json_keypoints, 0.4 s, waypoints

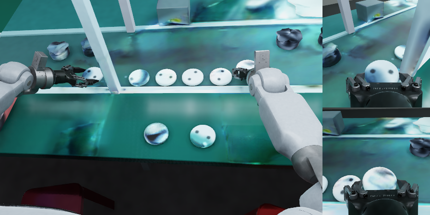R 763 -349 53, 79 4 -61, 5 -100 0, 85. L 730 253 63, 60 -52 -61, -66 -75 -1, 84. Camera 1 -200 855, 58 16 -80, 10 -99 -12
{"right": {"points": [667.8, -353.6, 126.2, 760.2, -296.1, 53.3, 765.5, -401.2, 52.9]}, "left": {"points": [657.8, 314.7, 136.5, 695.7, 213.7, 62.7, 763.8, 292.0, 63.4]}}

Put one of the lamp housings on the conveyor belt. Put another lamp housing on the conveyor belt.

{"right": {"points": [677.6, -363.4, 79.2, 769.5, -315.1, 5.4, 774.1, -400.4, 4.8]}, "left": {"points": [697.9, 303.2, 84.8, 743.4, 209.9, 10.8, 798.5, 276.0, 11.2]}}
